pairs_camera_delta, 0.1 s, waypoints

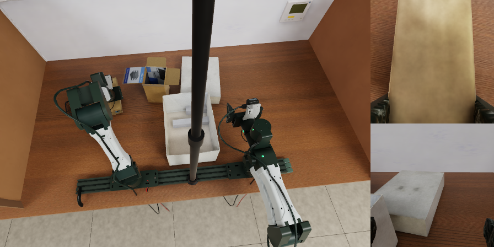R 224 -81 827, -21 -83 52, 98 -16 13, 93. L -382 -152 1044, -16 -17 97, 96 -25 12, 65. Camera 890, -2 -46 -89

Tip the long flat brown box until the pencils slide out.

R: position x=+0 y=+0 z=+0 | L: position x=-11 y=-2 z=-15 rotation rx=+1.8 ry=-1.3 rz=-2.4 grip=-41
